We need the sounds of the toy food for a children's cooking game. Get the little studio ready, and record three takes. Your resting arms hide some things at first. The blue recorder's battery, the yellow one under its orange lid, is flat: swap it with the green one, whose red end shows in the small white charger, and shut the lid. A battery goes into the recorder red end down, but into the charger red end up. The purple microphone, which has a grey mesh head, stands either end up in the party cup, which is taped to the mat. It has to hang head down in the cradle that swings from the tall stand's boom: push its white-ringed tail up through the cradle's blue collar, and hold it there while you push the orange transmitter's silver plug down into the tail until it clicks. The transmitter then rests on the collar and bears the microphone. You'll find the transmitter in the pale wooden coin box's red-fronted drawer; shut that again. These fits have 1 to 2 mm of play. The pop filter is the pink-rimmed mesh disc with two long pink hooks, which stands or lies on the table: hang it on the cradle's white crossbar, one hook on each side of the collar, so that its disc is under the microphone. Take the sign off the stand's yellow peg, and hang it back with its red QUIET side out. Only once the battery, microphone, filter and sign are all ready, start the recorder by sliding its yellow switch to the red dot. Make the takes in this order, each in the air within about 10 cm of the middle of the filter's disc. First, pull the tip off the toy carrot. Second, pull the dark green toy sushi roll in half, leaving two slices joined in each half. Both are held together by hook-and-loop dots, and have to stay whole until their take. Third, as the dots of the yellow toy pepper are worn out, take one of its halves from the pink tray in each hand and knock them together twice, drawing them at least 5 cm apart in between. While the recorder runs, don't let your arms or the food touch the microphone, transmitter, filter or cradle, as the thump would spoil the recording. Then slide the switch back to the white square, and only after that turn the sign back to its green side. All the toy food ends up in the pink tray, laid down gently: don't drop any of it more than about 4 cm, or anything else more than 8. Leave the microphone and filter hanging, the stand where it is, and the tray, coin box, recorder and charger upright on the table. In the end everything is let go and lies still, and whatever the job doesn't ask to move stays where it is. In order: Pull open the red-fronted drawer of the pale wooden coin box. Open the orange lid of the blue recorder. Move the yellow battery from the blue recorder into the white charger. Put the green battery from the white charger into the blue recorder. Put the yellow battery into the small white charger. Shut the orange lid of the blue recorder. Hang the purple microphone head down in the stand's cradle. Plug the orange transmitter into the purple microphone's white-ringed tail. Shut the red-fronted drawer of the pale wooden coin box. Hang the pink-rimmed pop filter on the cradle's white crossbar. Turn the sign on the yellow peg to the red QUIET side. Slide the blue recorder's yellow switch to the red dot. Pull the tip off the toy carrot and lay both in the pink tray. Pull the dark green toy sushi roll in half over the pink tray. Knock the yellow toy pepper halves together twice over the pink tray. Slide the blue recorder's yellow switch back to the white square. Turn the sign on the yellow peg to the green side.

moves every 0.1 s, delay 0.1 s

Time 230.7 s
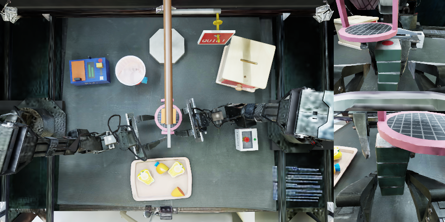C587 R498700244403516480480498598037 L498692245596518521478500598059

L512502504
L505502502
hold
hold
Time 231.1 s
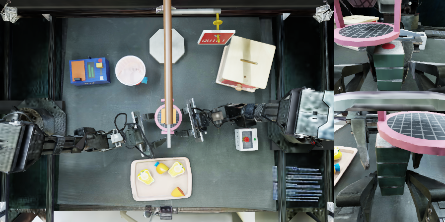C587 R498700244403516480480498598037 L502693246596518522478500598059

hold
hold
L500500501501500500460
L500499501501500500460
L500499501501500500460
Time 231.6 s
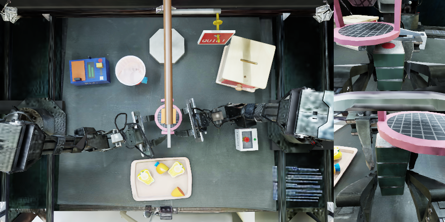C587 R498700244403516480480498598037 L502693246596518521478500598041

L500499501500499500464
L500499501500499500464
L500499500500500500464
R499504500
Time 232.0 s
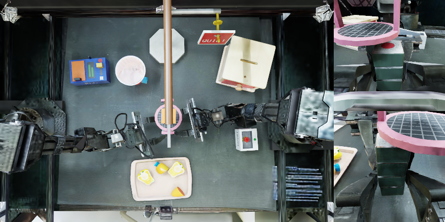C587 R498700244403516480480498598037 L502693246596518522478500598037

R498508500
R498511500
R498513500
R503517499499500498490 L501498500
R508521497499500497490 L501497501
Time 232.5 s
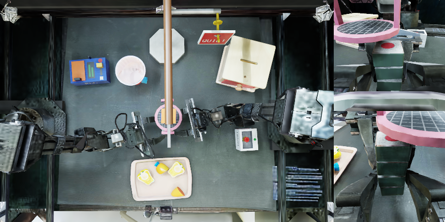C587 R498701244403515480480498598037 L502694246596520522478500598037

R517514490501500497490 L488496493
R525505483 L474499484
R523502484501500499490 L474500481
R517494484507500495490 L480502476498507507490
